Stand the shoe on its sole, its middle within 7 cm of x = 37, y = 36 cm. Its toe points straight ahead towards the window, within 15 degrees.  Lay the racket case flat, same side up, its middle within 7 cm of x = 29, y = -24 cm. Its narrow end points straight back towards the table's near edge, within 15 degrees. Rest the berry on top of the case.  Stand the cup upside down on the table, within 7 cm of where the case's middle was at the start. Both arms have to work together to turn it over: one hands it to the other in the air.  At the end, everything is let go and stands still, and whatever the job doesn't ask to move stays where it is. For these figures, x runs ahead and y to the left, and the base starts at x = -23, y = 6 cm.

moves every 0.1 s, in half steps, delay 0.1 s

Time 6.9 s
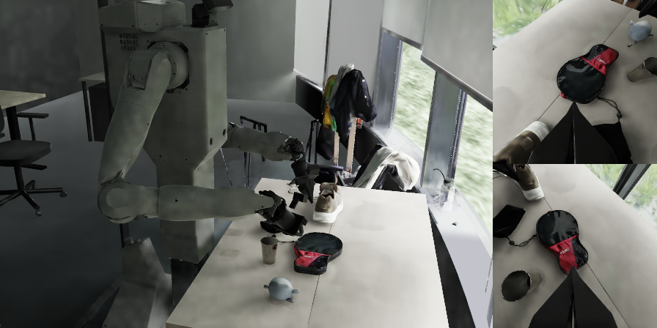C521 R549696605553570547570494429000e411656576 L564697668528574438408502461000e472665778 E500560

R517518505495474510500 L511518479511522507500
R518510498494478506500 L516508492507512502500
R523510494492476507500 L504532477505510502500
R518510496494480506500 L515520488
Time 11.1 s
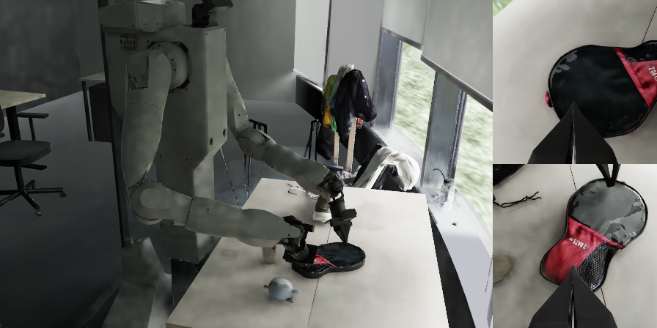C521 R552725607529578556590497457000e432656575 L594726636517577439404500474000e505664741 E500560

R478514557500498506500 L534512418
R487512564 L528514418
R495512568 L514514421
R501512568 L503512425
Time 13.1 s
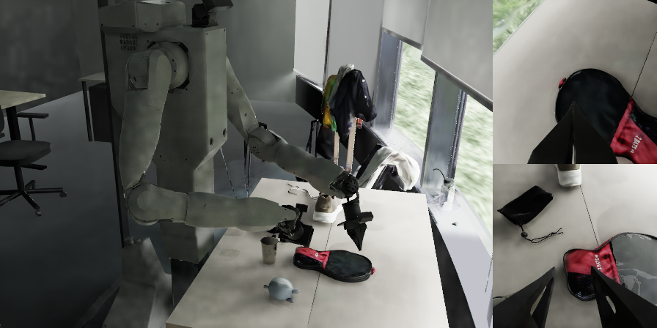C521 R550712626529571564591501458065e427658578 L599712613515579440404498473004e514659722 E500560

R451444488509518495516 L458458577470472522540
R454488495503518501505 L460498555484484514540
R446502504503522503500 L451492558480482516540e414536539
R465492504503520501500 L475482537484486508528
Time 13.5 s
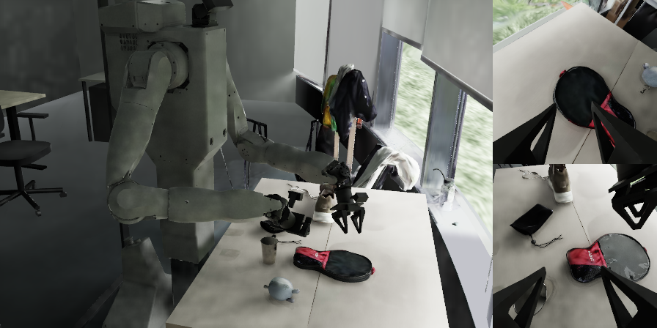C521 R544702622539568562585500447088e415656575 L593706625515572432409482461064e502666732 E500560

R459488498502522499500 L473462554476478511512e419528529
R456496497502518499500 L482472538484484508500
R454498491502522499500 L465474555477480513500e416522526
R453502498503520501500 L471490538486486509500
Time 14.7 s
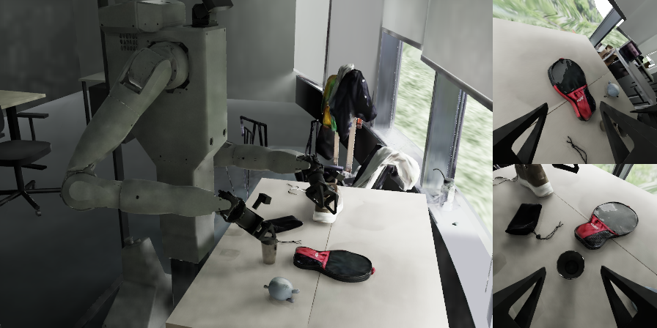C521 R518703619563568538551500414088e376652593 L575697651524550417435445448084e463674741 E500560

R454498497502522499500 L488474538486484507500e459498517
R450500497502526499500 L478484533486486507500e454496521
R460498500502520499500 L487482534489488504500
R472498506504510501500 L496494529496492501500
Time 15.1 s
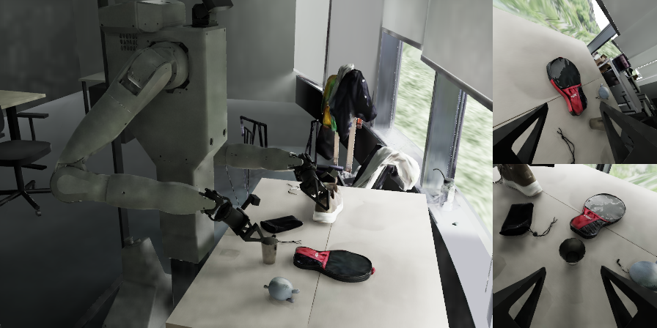C521 R509705617568568527536500407088e366650602 L571694658529544415443436448084e455674743 E500560

R492494501 L501490508e496498512
R506488494 L507486502e504500511
R506490494 L512488504
R507490495 L515488507
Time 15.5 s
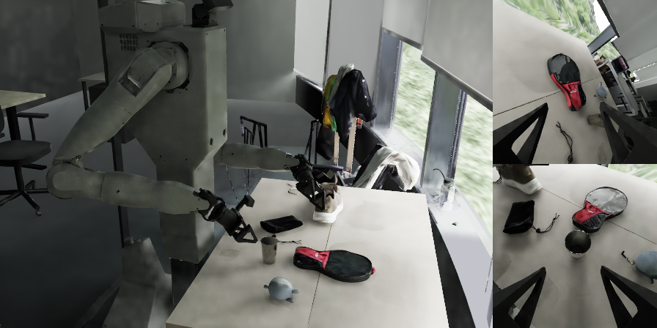C521 R507705619568568527535502406088e363649605 L568695658528544414445434449084e452673745 E500560

R507490495 L515488505
R507490495 L512490504
R506490498 L509492501
R504494499 L504496501
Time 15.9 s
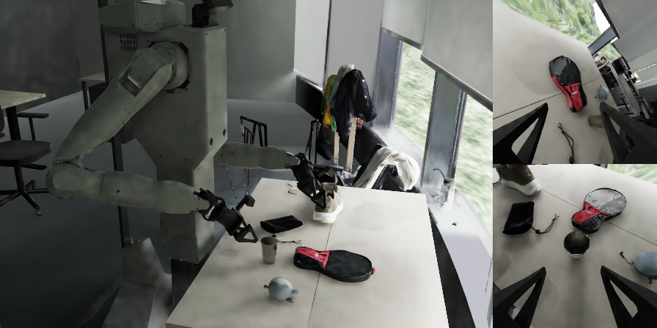C521 R507705618568568527535502406089e363649605 L570694659529543415445435448084e453673745 E500560

hold
hold
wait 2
R517516505
R532530507
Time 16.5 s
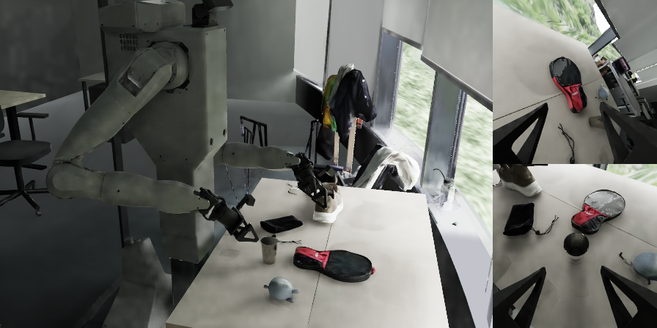C521 R508704618569567527535502406089e364650605 L570694659530543415444435448084e453673745 E500560

R548542508
R550544514
R553544513
R552544509
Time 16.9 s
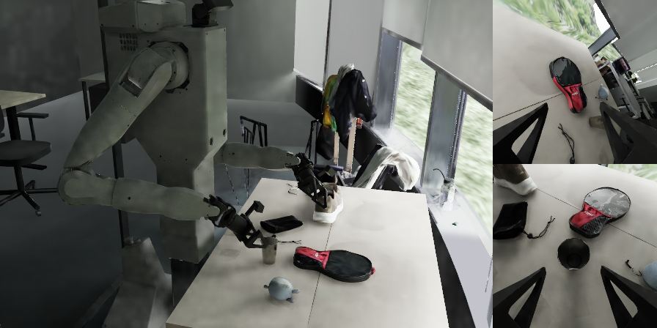C521 R517713620569567527535502406089e373656606 L570694659530543415444435448084e453673745 E500560

R543534508
R532526507
R516514503
R506506504
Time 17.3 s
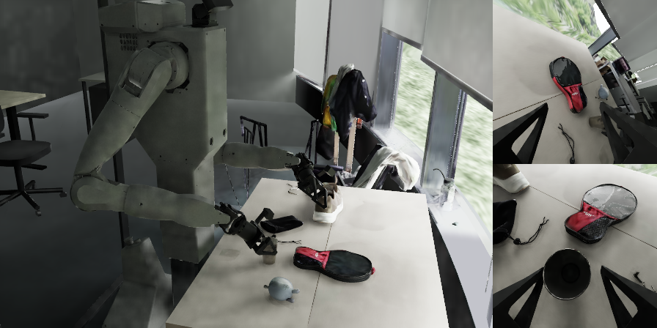C521 R524718621569567527535501406089e379660608 L570694659530543415444435448084e453673745 E500560

hold
R497504503
R497502503
R497502503
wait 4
R500500500500500500460
R500500500500500500460
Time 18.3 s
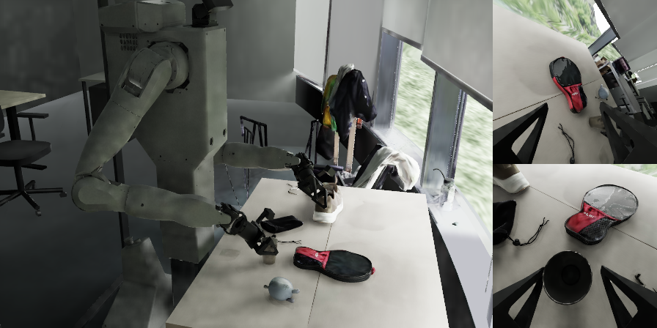C521 R524718621569567527535501406082e380660608 L570694659530543415444435448084e453673745 E500560

R500500500500500500470
R500500500500500500485
R500500500500500500486
R500500500500500500486
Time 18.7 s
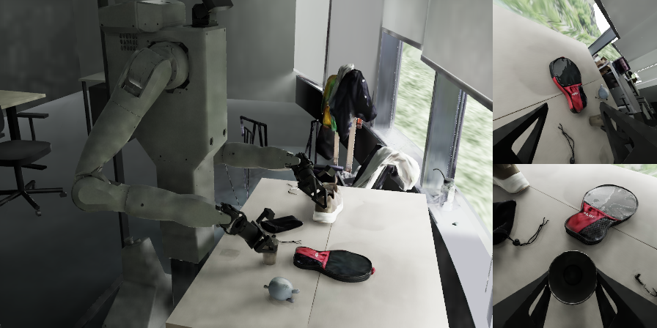C521 R524718621569567527535501406059e380660608 L570694659530543415444435448084e453673745 E500560

R506474500 L499498498497498503500
R511448500 L499496496494496506500
R529416502 L497492492488494509500
R544398503 L495490487483494512500e492500496
R550416497518506498490 L492490484478492516500e490500497
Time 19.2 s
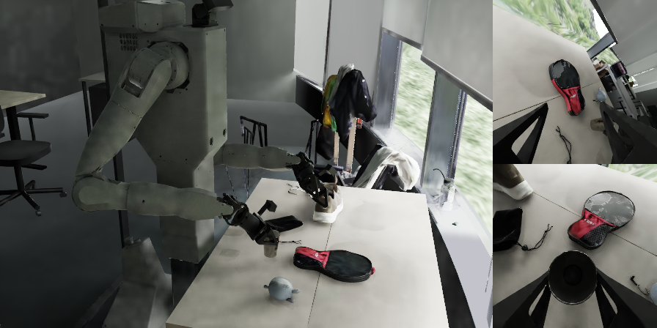C521 R526709623568568526535502406059e381661608 L571691658531539413448431450084e452673742 E500560

R547440496535514496490 L491492488478492516500
R542468498544518499490 L495496491479488518500
R539476509551516501490 L489492481476488521500e477498477
R545478513553516500490 L485488476472490523500e480498486
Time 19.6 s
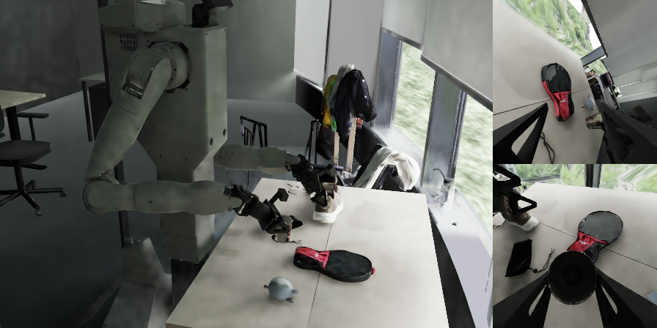C521 R536697622572558537525528407059e390666616 L571688655534527410463416460084e449673738 E500560

R552476509551518499490 L488490483475492520500
R558472501548518498490e558524554 L497494492477488519500
R557472505551516499490e557520547 L491488480473488520500e477496477
R556476501549518499490 L484486474472490523500e479496488
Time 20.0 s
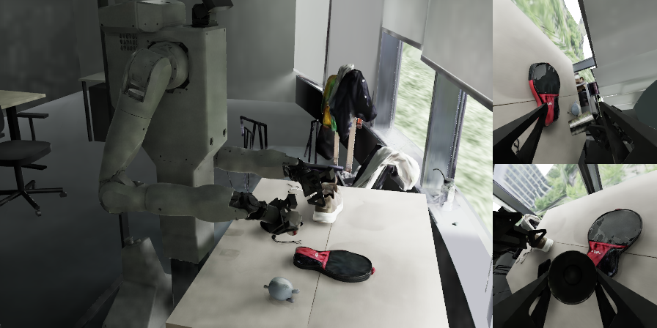C521 R546693625577543548515560422059e400671629 L570684652538515409477406475084e445673732 E500560

R556476497549520499490 L488492485475490520500
R556476508551518499490e558510556 L496496495479488518500
R557476509551516499490e554506544 L492494484477490519500e481496488
R553476500549516499490 L488490479478492516500e489498510
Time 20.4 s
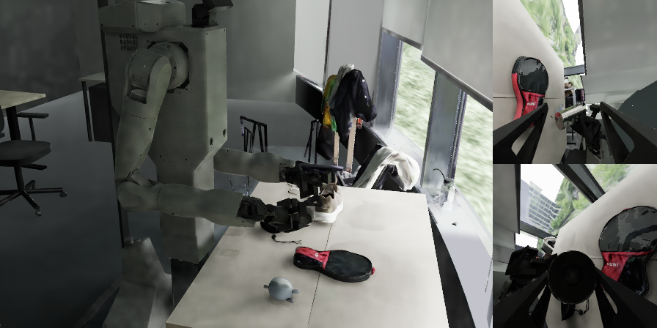C521 R555689624583529548506581442059e410673639 L569682650543507410490401488084e441672729 E500560

R554474502551518499490 L493496492485494512500
R556472508552518498490e559498557 L500504506493494509500
R559472511554518497490e555496546 L497500497492496507500e503502531
R550478503544514497490 L495498491493498505500e511504549
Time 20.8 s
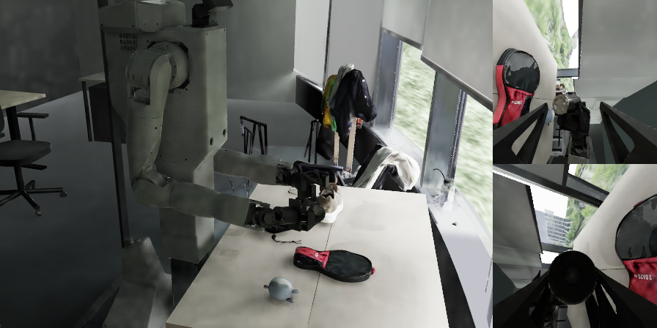C521 R565685624588512545500596473059e421673649 L568680648547501412498400498084e440672730 E500560

R530484500523508498490e524498513 L496504501e510504541
R526486501523508498490e515500505 L507510514
R518488491519508500490 L501502504
R517490494516508498490 L496500495e515502541
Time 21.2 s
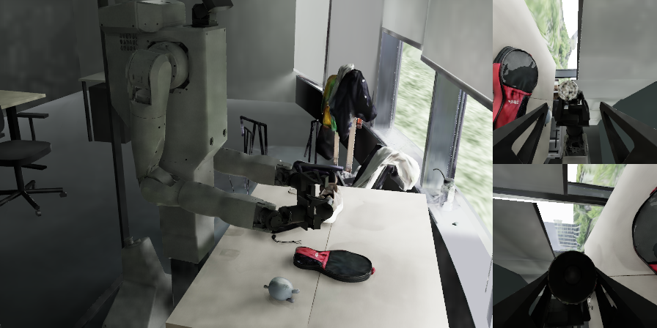C521 R571682625591504541499600493059e426672653 L568680648547500412499400499084e441672736 E500560

R513492502512504498490e494504477 L497500497e521502552
R510492498508502497490e481508454 L499504504
R501502491 L509504512
R499502485 L498498494
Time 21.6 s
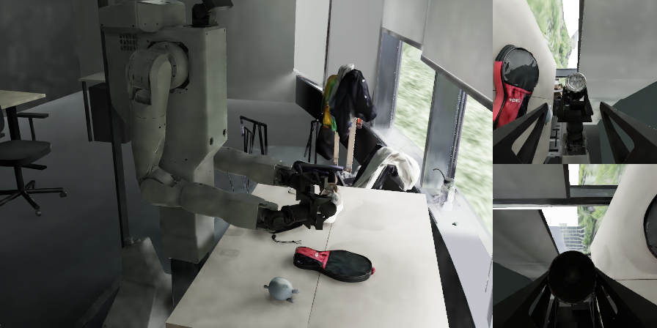C521 R574681626592500539500600501059e426673651 L567681649547501412499400499084e443672741 E500560

R499496492 L493498488
R501496496
R501498497 L503500503
hold
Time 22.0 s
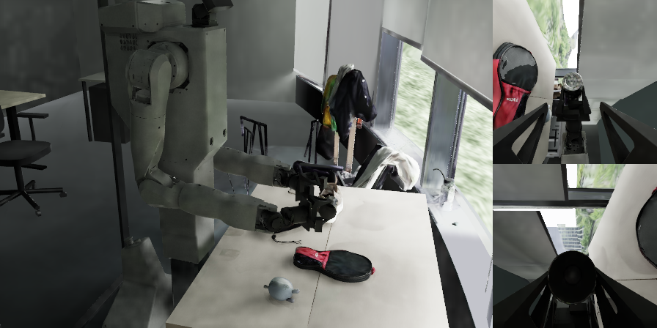C521 R573682624592501538499600500059e425673649 L566681647547500412500400500084e443672741 E500560

hold
hold
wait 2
L513500476
L527500452
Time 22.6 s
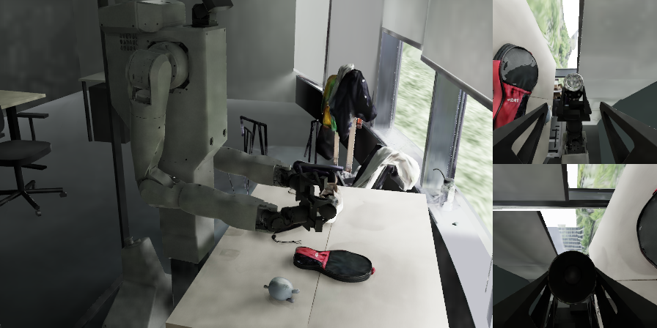C521 R574682624592501538499600500059e426673649 L567682646547501412500400499084e445673740 E500560

L540498433
L543492425e561508463
L537494438e555504476
L531498455
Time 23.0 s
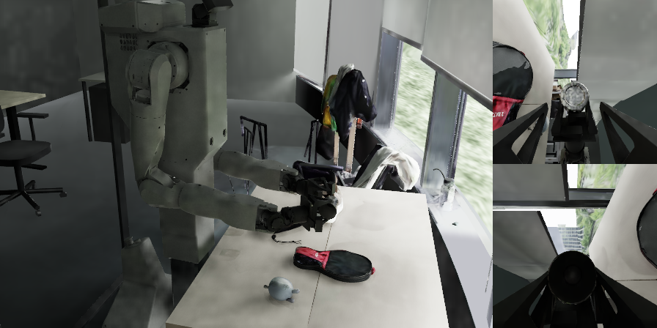C521 R574682624592501538499600500059e426673649 L573682634547500412500400500084e452674734 E500560

L522500486500498500460
L506500494501500502460
L497502499501500502467
L498500501498500501487
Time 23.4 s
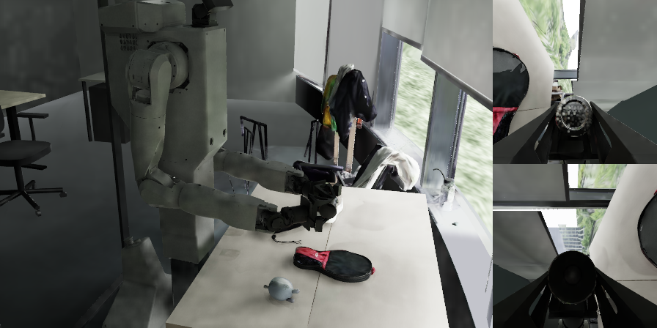C521 R574681624593500538500600500059e426673649 L577681630547500412500400499050e457674732 E500560

L498502501500500500487
L498502501500500500487
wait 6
R500500500500500500526
R500500500500500500526
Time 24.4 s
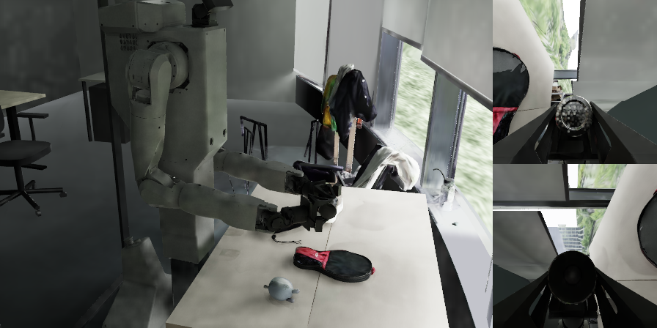C521 R574681624592500538500600500062e426673649 L577681630547500412500400499050e457674732 E500560

R500500500500500500519
hold
hold
hold
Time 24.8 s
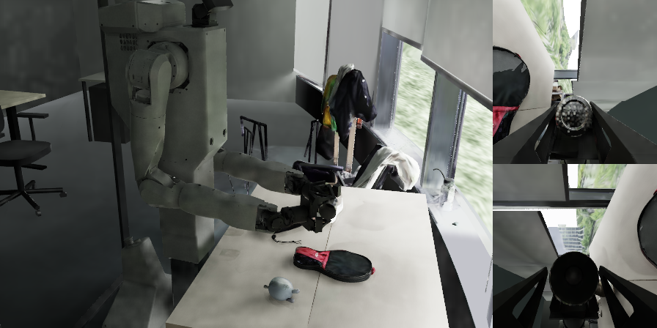C521 R574681624593500538500600500083e425673649 L577682630547501412500400499050e457674732 E500560

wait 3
R474500482
R449500465
R431508450496500501460e426504435 L508500527
R421530439493500505460e408500410 L516502556e509500543
R444536452472494510460e425498387 L515508567512504492490e519500565
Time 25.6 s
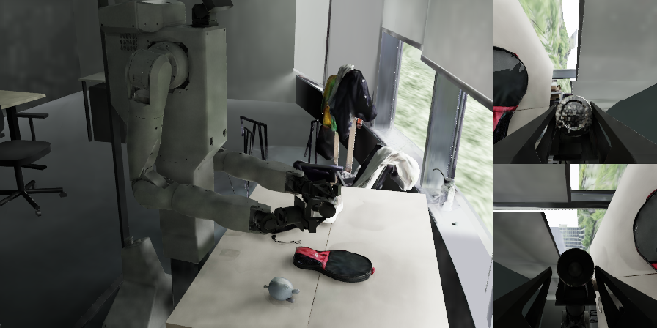C521 R567680618593499538501600500059e419673644 L577681632547499412500400501050e458674734 E500560

R470542468455490516460e449494380 L505514560524508483490
R498540488445486518468e474492382 L498508537533514473490
R514534491442484517484e498490388 L495502523536518470490
R521536488440486517500e512488398 L494502513539520467490
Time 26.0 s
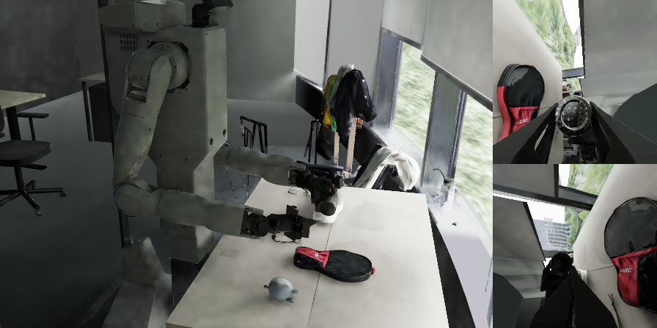C521 R561690614589519541491596474000e410672625 L578684642542509410487402484050e462673747 E500560

R524536485444488516500 L504494518538518465490
R525534487448488515500 L507494519538518465490
R526534495450488514500 L505496519539518467490
R524536496450488514500e535486432 L500500517541520466490
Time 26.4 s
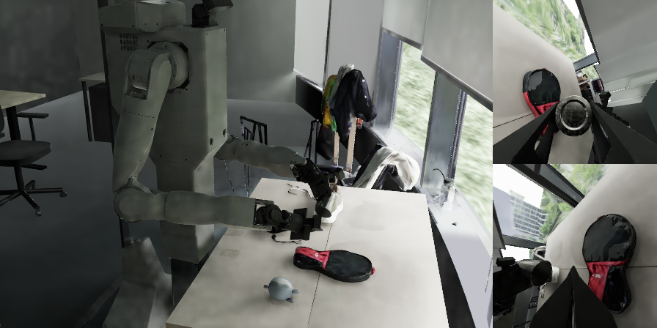C521 R566697613582545536485577438000e414671610 L577685645533525409461416463050e472671759 E500560

R523538494450488516500e539482431 L500498519538518465490
R523538481448488515500 L503498520538518465490
R527534480450488514500 L503498520539518467490e567464561
R528534488450488516500 L502498518539518467490e568462558
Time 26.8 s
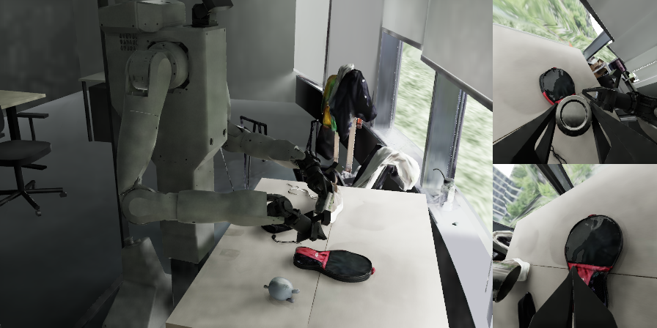C521 R570706613573564523485548414000e421668599 L575686648529542414438440450050e482666770 E500560

R526536497450488516500 L507494521540518464490
R526532497456490514500e554484468 L511494524540516462490
R523528494460490512500e554482466 L505494519538516465490
R519516487471492508500 L502496518533516469490
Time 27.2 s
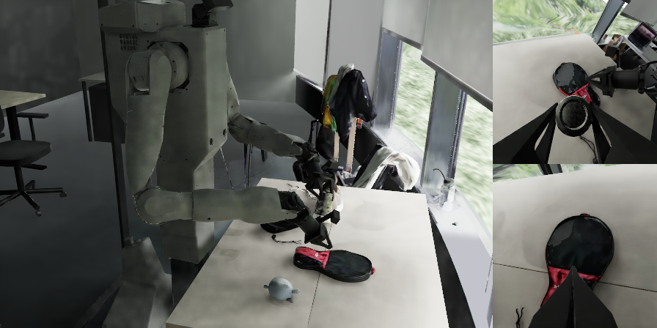C521 R574715614564576506489516402000e431667595 L575687651530558424420472447050e493659779 E500560

R516508479478498504500 L505494515530514472490e558458532
R509506488486498503500 L508492512522510479490e550464527
R503506497492498503500e515488478 L515488512515506484490
R497506503e511486473 L516490509509502488490
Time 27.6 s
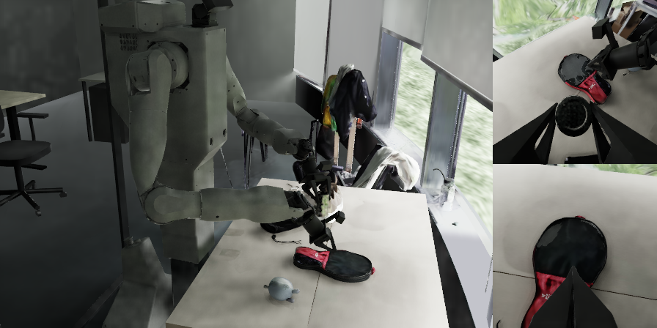C521 R577716611562578496491502400000e437665592 L573688654532567433412494452050e502653785 E500560

R499500492 L503496503504502494490
R502498487 Le516486509
R503498490 Le515488507
L510492503
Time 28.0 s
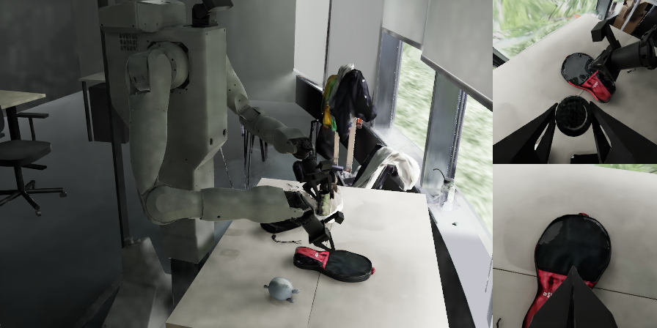C521 R576717612561579496492501400000e438663589 L573688654533568434411498454050e504652786 E500560

L511490502
hold
hold
hold
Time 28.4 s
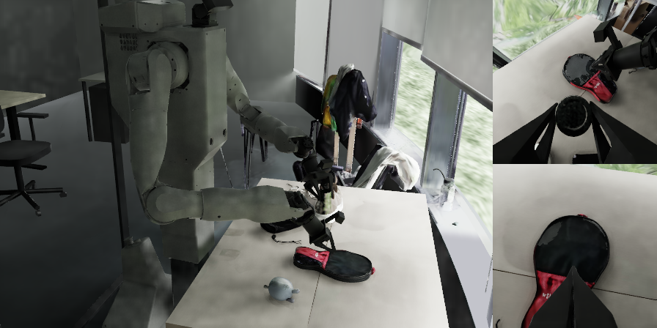C521 R577717611562579496492501400000e438663589 L574687654534568435412499453050e505651786 E500560

hold
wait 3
R500522500
R502544499
R499562496
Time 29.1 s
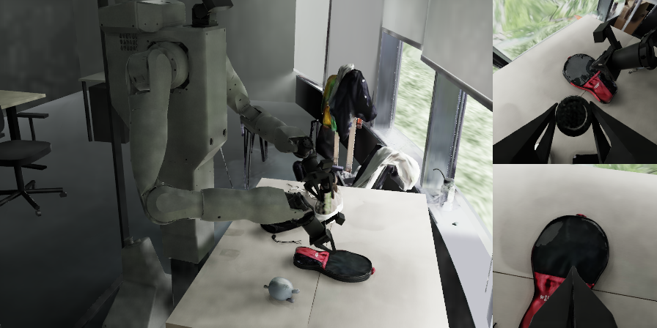C521 R577719610562578495491501400000e438663589 L575687654534567435412500453050e506651786 E500560

R497562499
R487550505 Le520484508
R473548508e490500495 Le523480511
R460538506e478498491 L505496502
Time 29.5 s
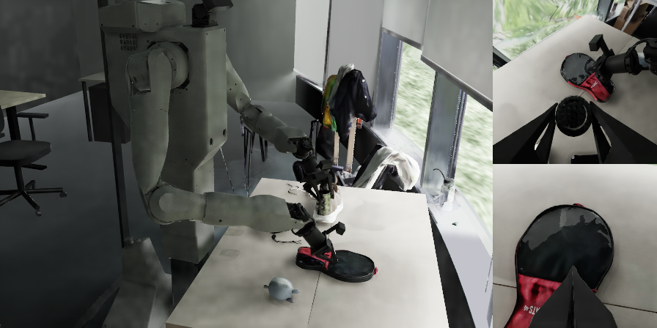C521 R578726609564576494491500400000e439663589 L573688654533568434412498453050e507650787 E500560

R446534509501500508500 L511494502
R415534512500502513500 L497504499
R391536516502502512500 L492508496
R372536516502502510500 L497504499e520482510
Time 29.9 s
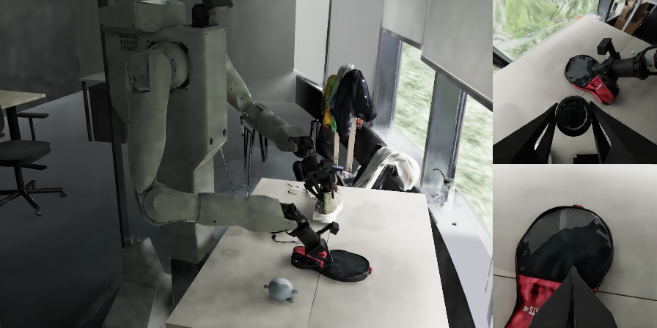C521 R572726610565575494489501401000e433663588 L575687655534568435412500453050e508648788 E500560

R362536511502504510500 Le523480511
R358536513501506510500 L508494506
R358538513501506510500 L510494505
R359536515500504511500 L495504498
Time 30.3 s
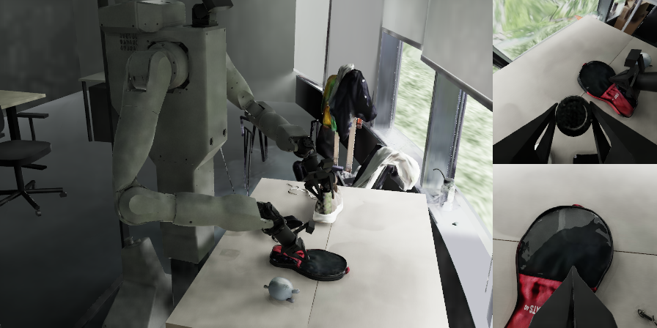C521 R552726611566575491484502401000e415662586 L575686655535567435412500453050e510646789 E500560

R357536515500504513500e392480507 L490508497
R357536515502504512500e393476509 L489510476e516498486
R353538517502506512500 L487510452e519510465
R350538520502504512500 L481524422
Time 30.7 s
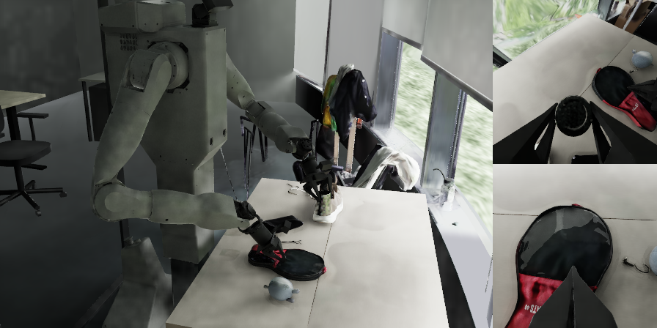C521 R532726612566575488479502402000e397658586 L573688653535568435412500453050e511647787 E500560

R351536517500504513500 L478542408
R361536514501504515500 L472572416
R369536515501502515500 L476584432
R396536512501500515500e436472512 L488572462
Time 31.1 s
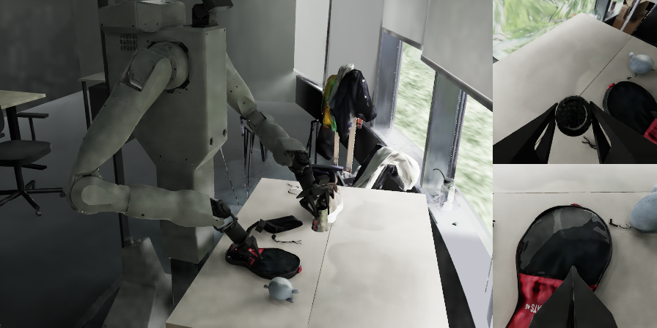C521 R512726614565574485475503403000e381651584 L569698637534567434412499453050e512653775 E500560

R417536511501500515500e451482518 L497552480
R440536511501500515500 L501520491
R455536512500500513500 L496506495
R462536512502498512500 L494498496
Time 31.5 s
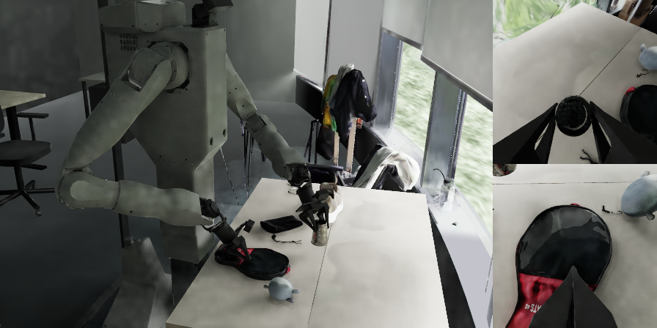C521 R504726613565574484474502403000e374648585 L569708634535568435412500452050e510656770 E500560

R464534511502498512500 L495500498
R464534511500498513500 L495500498
R464534513503498514500 L497500497
R464534511503498514500
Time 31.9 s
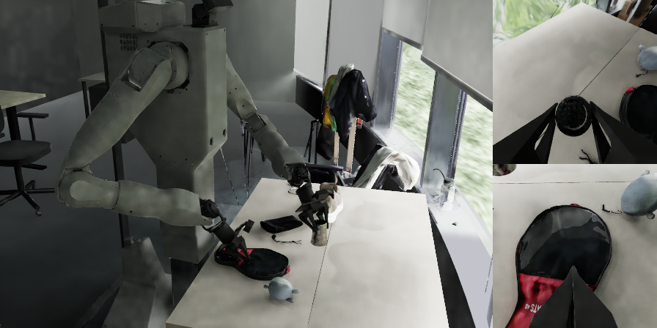C521 R504726613565574484474502404000e374647585 L569708634535568435412500452050e510656769 E500560

R464534511502498512500
R464534511502498512500
R464534513503498514500
R464506513501498515500 L500516500
R464480513501498515500 L500532500
R477448495503498508540 L499548503
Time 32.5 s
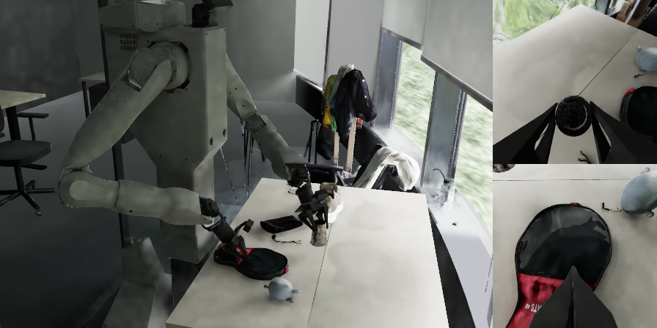C521 R502726614562577484474501403000e374647585 L568709633535567434412499453050e510656769 E500560

R501420474500498500540 L499552504
R525428434496496495540e490472472 L501542502
R537454414497496491540e499476467 L498532501
R534478405497498492540 L498518501
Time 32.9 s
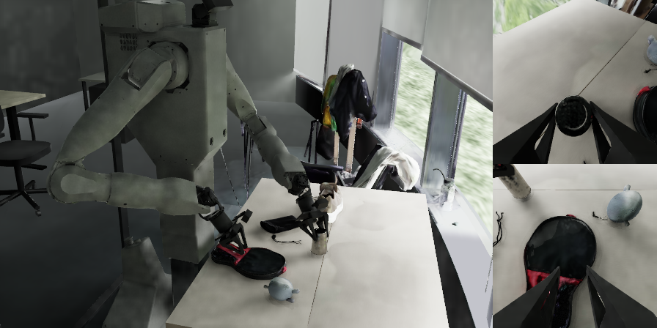C521 R503714607562577485475502403050e371641579 L569717633535567435412500453050e510657767 E500560

R533486408498496494533 L498508501
R536486404498496494516 L498504501500500500533
R540482398495496493505 L499504503500500500533
R541478402495496491500 L499504503502498499525
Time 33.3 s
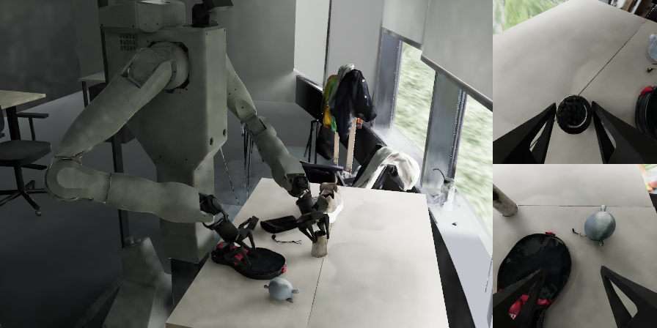C521 R508712589565575487478502403088e373636571 L569718633535567434412500453067e510658767 E500560

R535484415495496493500e516486475 L499504503502498499506
R522490443e509496488 L499504503
R513496466 L499504503
R507498489 L499504503
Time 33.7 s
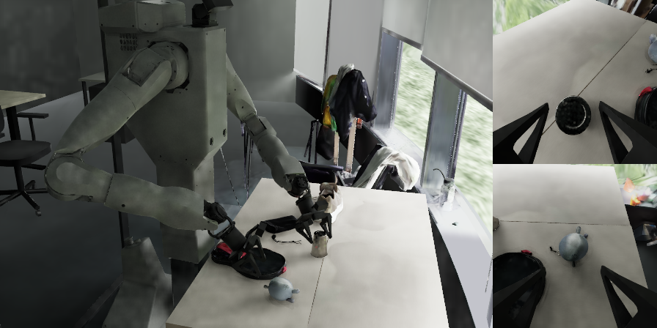C521 R515708572569571485478499402089e376633566 L569718633535567434412500453081e510658767 E500560

hold
hold
hold
hold
R515518499 L494474513
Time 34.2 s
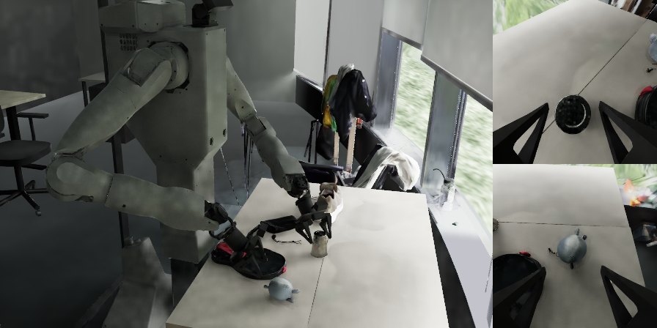C521 R516708571569571485479500402089e377634566 L569718633535567435412500452081e509658767 E500560

R530536495 L487446524
R543548491 L482416538
R550548491 L485406552
R552548492 L489418570505492496500
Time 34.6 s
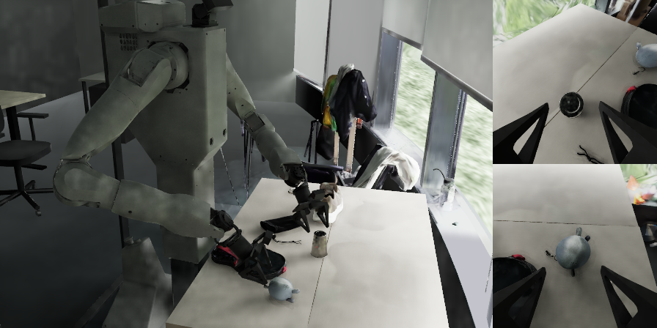C521 R522717571568572486479500402089e383640568 L566703638536566434412500452081e508655775 E500560

R554546491 L493436581508484493500
R544536493 L494462589512476491500
R534524494 L497480597514472491500
R518512496 L498486601514470491500
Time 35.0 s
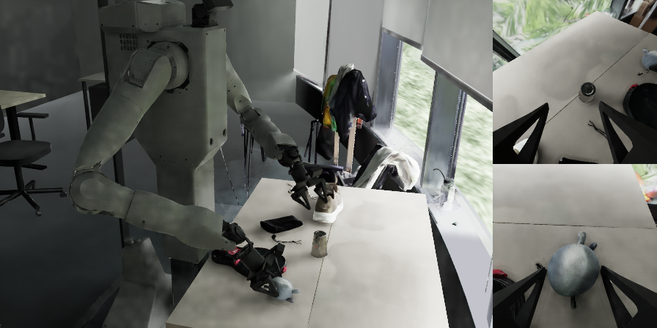C521 R529725570568572485479500402089e390647571 L568692653550567444420510441081e504652785 E500560

R506504500 L500486600514470491500
L501486585512474491500
L497492569511478494500
L494498536506490498500
